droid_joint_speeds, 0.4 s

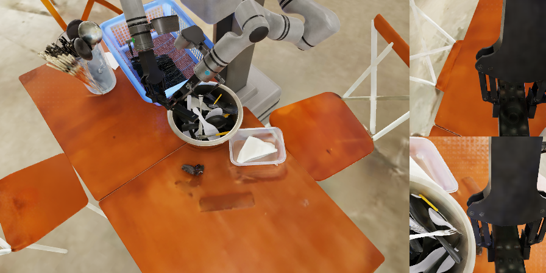R joints 91 114 -107 -53 -119 -59 126, 411 241 225, 27 63 -73, 83 23 51, 34. L joints -8 -71 77 112 104 75 -126, 396 292 226, 58 -29 -76, -81 -26 -52, 34. Camera 629 697 916, -30 -33 -89, -75 66 0

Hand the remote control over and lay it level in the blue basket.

[0.01, 0.00, 0.00, 0.01, 0.00, 0.00, -0.01, 1.00, 0.01, -0.01, -0.01, -0.01, -0.01, -0.01, 0.02, 0.16]
